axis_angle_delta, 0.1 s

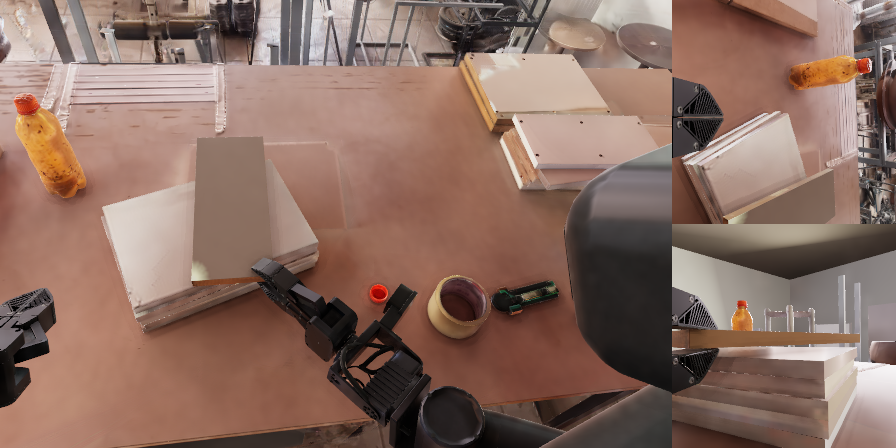R 433 68 94, 91 41 -1, -1 0 -100, 16. L 431 339 191, 74 -27 -61, -35 -94 0, 0. Camera 76 189 728, 50 -33 -80, -42 -90 11

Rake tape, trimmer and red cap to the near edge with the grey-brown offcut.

right position: 0.2 0.1 -0.4; rotation: -0.27 -0.96 -0.05 0.5; gripper: 0.0
left position: 0.0 0.0 0.0; rotation: 0.54 0.04 0.84 0.1
